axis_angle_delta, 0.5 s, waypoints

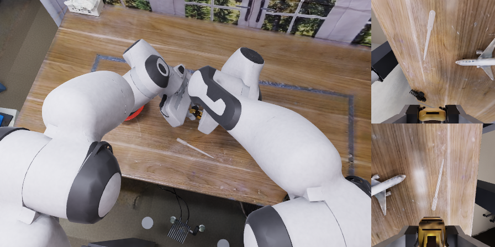R 523 18 157, -29 33 -90, -94 9 33, 25. L 529 53 165, -29 -69 -66, 94 -7 -33, 25. Camera 166 11 1022, 35 7 -94, 19 -98 0

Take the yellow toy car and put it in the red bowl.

right position: -0.2 0.1 0.1; rotation: 0.06 -0.42 0.90 0.3; gripper: 6.0
left position: 0.1 0.1 0.0; rotation: 0.08 -0.29 0.95 0.1; gripper: 2.1
